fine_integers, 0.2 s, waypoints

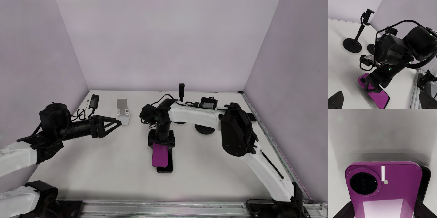R 264 24 43, 3 8 -100, 2 -100 -8, 70. L 242 194 231, 46 -87 -17, -69 -47 55, 93. Camera -175 8 661, 75 0 -66, 1 -100 1
26370,2440,4266,-30625,-246,-489,7050,24175,19409,23104,18083,-4501,10519,9348

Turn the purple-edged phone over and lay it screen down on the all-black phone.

25040,522,2827,-31508,-196,253,5822,24304,20199,21805,18526,-4213,10388,9438
